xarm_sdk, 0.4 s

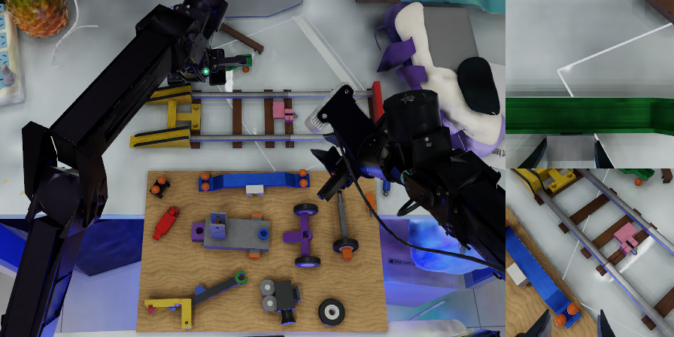R 323 -124 128, 49 55 -67, 75 -66 1, 26. L 519 63 17, 36 -5 -93, 0 -100 5, 28. Camera -5 -2 855, 37 -2 -93, -4 -100 1
right.set_servo_cartesian([323.2, -123.5, 127.7, 179.5, -47.7, 49.0])
right.set_gripper_position(248)
left.set_servo_cartesian([519.2, 63.5, 16.8, 176.7, -20.8, 1.1])
left.set_gripper_position(269)

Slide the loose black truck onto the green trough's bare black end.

right.set_servo_cartesian([314.1, -65.1, 118.0, 181.3, -39.8, 49.9])
right.set_gripper_position(301)
left.set_servo_cartesian([517.6, 64.2, 44.8, 176.5, -20.7, 1.4])
left.set_gripper_position(0)
